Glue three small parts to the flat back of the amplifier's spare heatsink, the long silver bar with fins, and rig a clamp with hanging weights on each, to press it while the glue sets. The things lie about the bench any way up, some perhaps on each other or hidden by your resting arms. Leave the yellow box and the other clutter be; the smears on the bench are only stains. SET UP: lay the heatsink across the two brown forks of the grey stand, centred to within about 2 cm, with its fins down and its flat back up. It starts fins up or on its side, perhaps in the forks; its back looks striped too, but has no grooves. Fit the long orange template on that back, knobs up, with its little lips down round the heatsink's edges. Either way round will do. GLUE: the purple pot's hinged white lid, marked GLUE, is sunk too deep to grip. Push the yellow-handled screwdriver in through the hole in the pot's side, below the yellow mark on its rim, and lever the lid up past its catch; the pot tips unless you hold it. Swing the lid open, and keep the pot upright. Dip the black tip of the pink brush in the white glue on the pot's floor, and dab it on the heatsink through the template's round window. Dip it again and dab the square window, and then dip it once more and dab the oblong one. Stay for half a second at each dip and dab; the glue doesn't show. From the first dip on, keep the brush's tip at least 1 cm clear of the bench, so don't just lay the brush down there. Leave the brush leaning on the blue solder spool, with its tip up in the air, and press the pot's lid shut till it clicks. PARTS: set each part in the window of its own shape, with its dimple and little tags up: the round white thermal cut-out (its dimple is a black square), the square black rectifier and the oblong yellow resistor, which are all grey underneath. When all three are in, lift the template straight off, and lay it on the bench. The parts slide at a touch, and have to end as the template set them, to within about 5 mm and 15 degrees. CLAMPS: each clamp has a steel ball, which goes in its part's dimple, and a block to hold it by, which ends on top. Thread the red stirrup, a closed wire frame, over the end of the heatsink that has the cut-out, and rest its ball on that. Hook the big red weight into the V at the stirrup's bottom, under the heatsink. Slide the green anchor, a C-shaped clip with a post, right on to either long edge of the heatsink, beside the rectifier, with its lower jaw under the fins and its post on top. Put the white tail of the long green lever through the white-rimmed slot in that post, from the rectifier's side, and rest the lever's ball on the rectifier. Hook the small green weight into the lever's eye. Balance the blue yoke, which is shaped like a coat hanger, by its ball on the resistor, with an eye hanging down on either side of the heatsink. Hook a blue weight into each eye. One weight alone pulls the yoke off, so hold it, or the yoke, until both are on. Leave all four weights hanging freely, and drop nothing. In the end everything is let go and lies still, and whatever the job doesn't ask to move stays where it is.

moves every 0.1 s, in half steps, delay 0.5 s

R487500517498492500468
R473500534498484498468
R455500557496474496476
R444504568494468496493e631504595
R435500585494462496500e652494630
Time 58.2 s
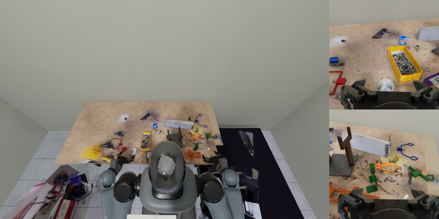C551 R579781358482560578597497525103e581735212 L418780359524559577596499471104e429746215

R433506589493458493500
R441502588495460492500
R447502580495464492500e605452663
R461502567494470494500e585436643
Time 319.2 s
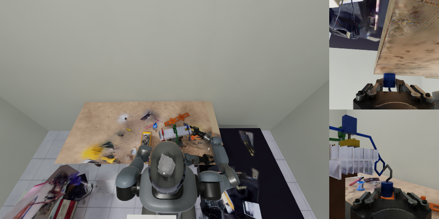C551 R541787426418501557557499582026e600759298 L606809351594532512487501599028e449753343

hold
L496480502
L492456503
L475452508
L463460509500498496490e452502498
L441482515e435506491
L433484513498498498490
L408486521500496498490
L389486527500494498490
L379488532500494498490
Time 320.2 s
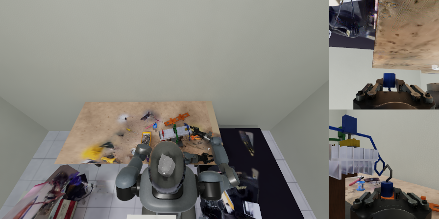C551 R541787426418501557557499582026e600759298 L600804353593533513486500599028e442752345

L384486527
L398490524500498496490
L410496521500496498490e422480470
L433502511e444488471
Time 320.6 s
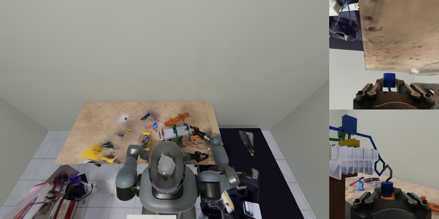C551 R541787426418501557557499582026e600759298 L580804359593534517482500598028e425750343

L447504512500498498490
L475512506
L496526502
L506518494
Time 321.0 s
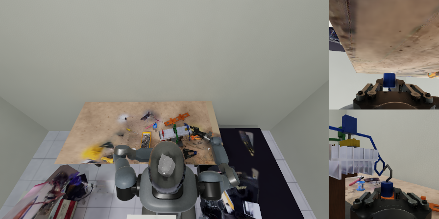C551 R541787426418501557557499582026e600759298 L557804365592534519479500598028e406745339

L504506496
L502498496500500498516
L502498496500500498516
L504498496500500500515
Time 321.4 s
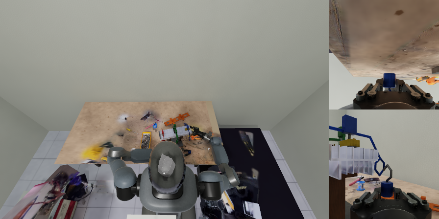C551 R541787426418501557557499582026e600759298 L550808367592533520478500598028e400744336

L502498498500500500506
L502498498
hold
hold
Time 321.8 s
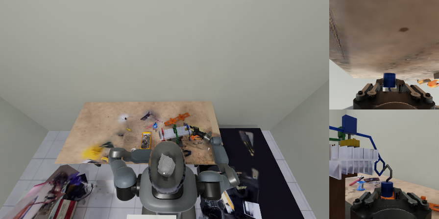C551 R541787426418501557557499582026e600759298 L550809367592532520478501598038e400745336

hold
hold
hold
hold
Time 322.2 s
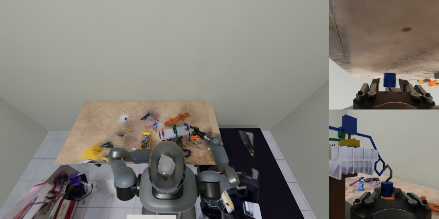C551 R541787426418501557557499582026e600759298 L550809367592532521478501598043e400744335

hold
L478492496
L457484491
L451480490498498504500
L461476487498496506500
L479474488495488514500
L491478489492482521500
L505468484492480525500
L507468487492478529500
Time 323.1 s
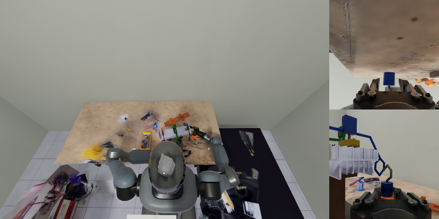C551 R541787426418501557557499582026e600759298 L544807365592534521478501597044e395742334

L513466485492480525500
L511470489492482521500
L507482493495490512500
L506488496
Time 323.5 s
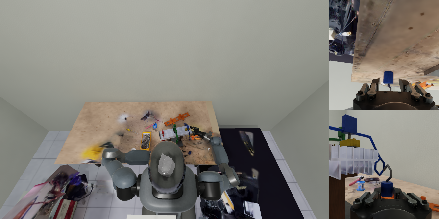C551 R541787426418501557557499582026e600759298 L539805364582549530465502594044e393741333

hold
hold
hold
L511516511500490500500
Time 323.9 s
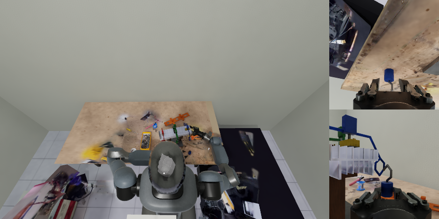C551 R541787426418501557557499582026e600759298 L541800361569563535454500589044e399744335

L523528518500482500500
L525534514498482500500
L517526513500486500500e532516505
L513522511500492500500e523502514
L511518509
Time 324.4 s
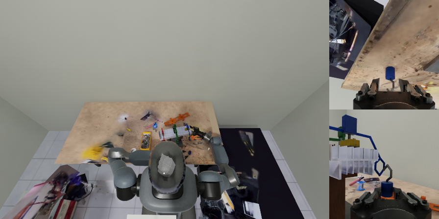C551 R541787426418501557557499582026e600759298 L542801363568563538451500587044e402746335

L509514511
L507512509
L507510507
L507510507
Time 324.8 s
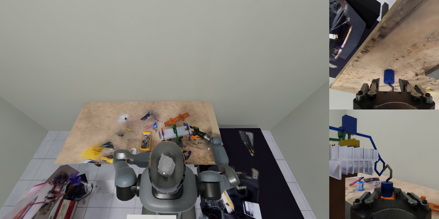C551 R541787426418501557557499582026e600759298 L546806365564563544443501582044e408751335

L508508505
L506506504
L504506504
L504504502500498500460
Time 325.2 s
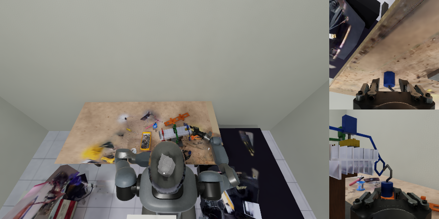C551 R541787426418501557557499582026e600759298 L548808366564563544443500582044e410751336

L502502500500498500460
L502500498500500500467e503494508
L500500500500500500475e501492510
L500500500500500500474
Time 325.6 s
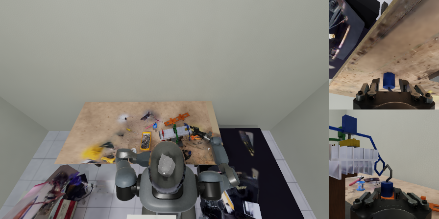C551 R541787426418501557557499582026e600759298 L549810367564563544443501582044e412751337

L500500500500500500474
hold
hold
hold
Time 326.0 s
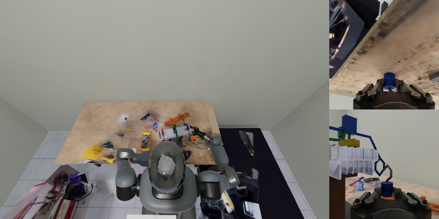C551 R541787426418501557557499582026e600759298 L549810367564563545442500582026e412751337

hold
L498482502
L498462504
L494444520502490500490
L489440533502482498490
L484438547500472496490
L475438560500464498490e522506506
L477442558500466498490e527502512
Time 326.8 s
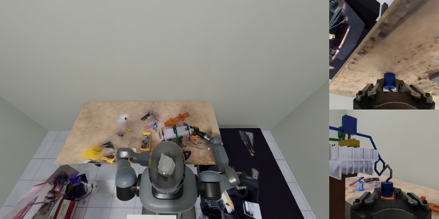C551 R541787426418501557557499582026e600759298 L549808367563564544442501582026e412751338

L482450553502472498490
L487464541500478498490
L491472531500482498490
L495486518500490500490
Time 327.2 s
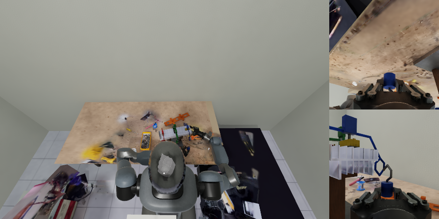C551 R541787426418501557557499582026e600759298 L544797376553564556427500569026e414751338

L500494506
hold
L500496502
L500496502
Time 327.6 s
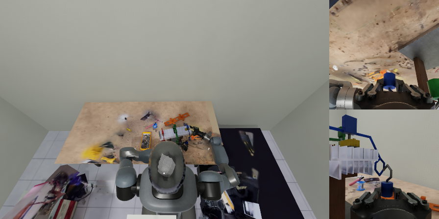C551 R541787426418501557557499582026e600759298 L540789385543564564417500555026e419752339

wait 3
R494500498502500502490 L504498500
R490500497502500504490 L508498499498500500490
R486500495502500506490 L510498501
R488500497 L510500503
R488502497 L510500505e513488517
R488500497 L510500505e512484521
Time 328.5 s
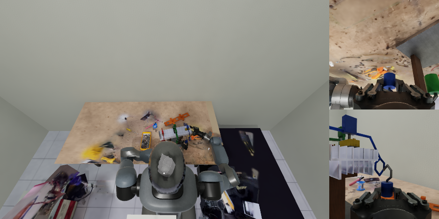C551 R541787426418500558558498582026e600759298 L540788385542564565416500554026e421753339

R488500497 L507500507
R486502497 L508504503
R486504497 L508504503
R484504495 L510504503
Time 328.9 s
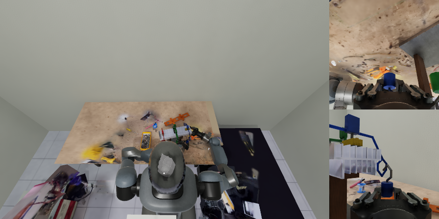C551 R539787425418498558558499582026e599760298 L543788385542564564416501554026e422753340

R488502497 L506504502
R490504497 L504506502
R492508499 L504510502e505492508
R492512499 L506512500e505492508
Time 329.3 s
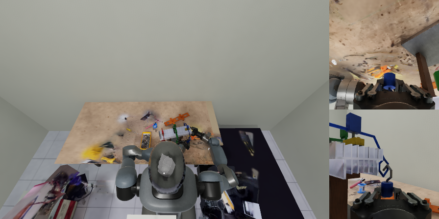C551 R538787425418498558558499582026e598760298 L545788386542564564416501554026e424751342

R494510500 L502508502
R496508500 L502508502
R498510500 L500510502
R496512500 L500514500
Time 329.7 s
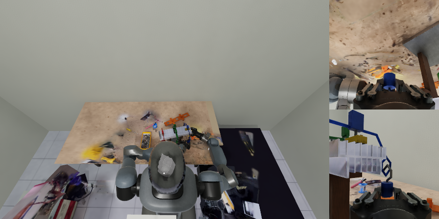C551 R536788424418497558558499582026e598761297 L546789386542564564416501554026e425751343

R496508500 L500512500
R496504500 L498508500
L498504500
hold
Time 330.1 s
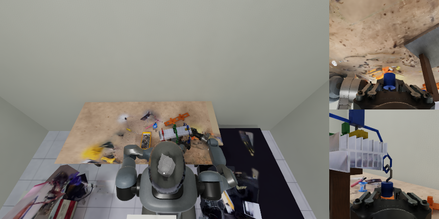C551 R536790424418498558558499582026e597761298 L546791386542564564416501554026e426751343

R496500498
R496500498
hold
hold
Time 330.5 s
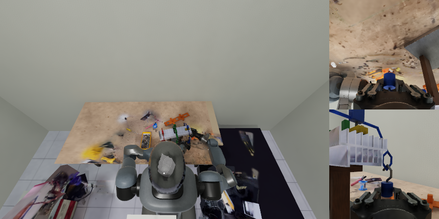C551 R536791424418498558558499582026e597762298 L546792386542564564416501554026e425751343

R498498500500498500514 L500500500498500502515
R498500500500498500514 L500500500498500502515
R502500502500500502513 L502498502500500500513
R502504500498500500505 L500500502
R502504500
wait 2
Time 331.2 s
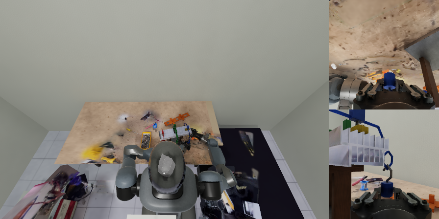C551 R535791424418497557557499582034e596762299 L546792386542565564416501554036e425751343

hold
hold
hold
hold
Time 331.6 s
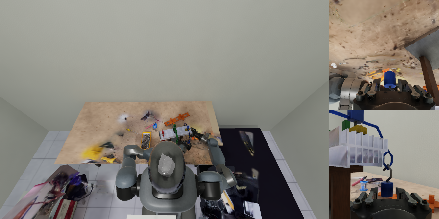C551 R535791424418498557557499582039e597761298 L546792386542565564416501554039e425751343

hold
R519500487 L491488489
R536502475 L484476477
R553500466 L482466469
R553494462 L483464465
R553482462 L481462462
R551476464 L479462462
R543474469 L483468467
R534478475 L486474473
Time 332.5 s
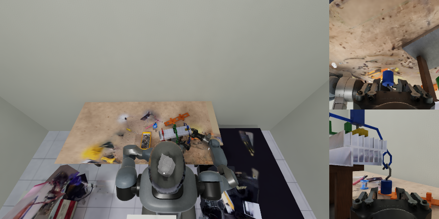C551 R541791420418498557557500582039e600760295 L543789383541565564416500554039e424751343

R515486485e503500482 L493486483
R504494494e495504492 L499494492
R498496500
R498500500
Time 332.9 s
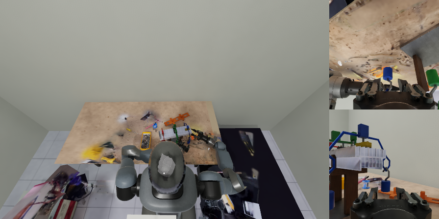C551 R552788414418498557557500582039e605757290 L539782377541565564416500554039e422751342

hold
hold
hold
hold
